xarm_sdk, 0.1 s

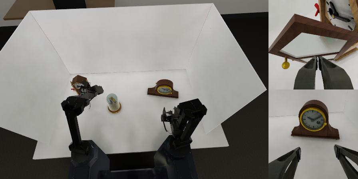R 251 -284 149, 94 -2 -33, -2 -100 0, 66. L 418 334 108, 21 69 -70, 88 -44 -17, 0. Camera -163 -31 1092, 53 -1 -85, -6 -100 -2
right.set_servo_cartesian([251.2, -284.3, 149.1, -179.7, -70.9, -1.7])
right.set_gripper_position(849)
left.set_servo_cartesian([418.3, 334.1, 107.7, -166.2, -44.2, 53.6])
left.set_gripper_position(0)

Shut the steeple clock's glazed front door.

right.set_servo_cartesian([251.3, -284.3, 149.2, -179.6, -70.9, -1.7])
right.set_gripper_position(850)
left.set_servo_cartesian([421.1, 350.7, 109.4, -168.0, -48.2, 43.5])
